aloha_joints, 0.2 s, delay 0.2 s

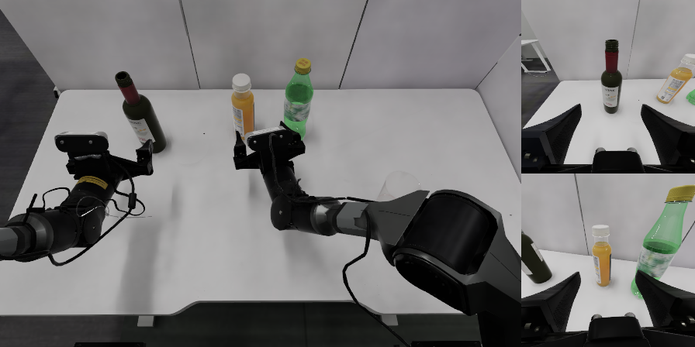R joints 51 129 -70 49 -48 -28, 441 39 130, 94 27 -21, 28 -96 -1, 90. L joints 2 89 -24 0 -40 0, 387 314 156, 92 1 -39, 0 -100 -2, 99. Camera 22 36 683, 50 0 -87, 1 -100 0
[0.032, 1.555, -0.427, 0.002, -0.700, 0.006, 1.00, 0.886, 2.253, -1.220, 0.851, -0.835, -0.485, 0.91]

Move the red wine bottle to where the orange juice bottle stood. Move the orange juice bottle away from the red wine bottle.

[0.020, 1.651, -0.486, -0.006, -0.779, -0.009, 1.00, 0.895, 2.334, -1.348, 0.911, -0.842, -0.559, 0.90]
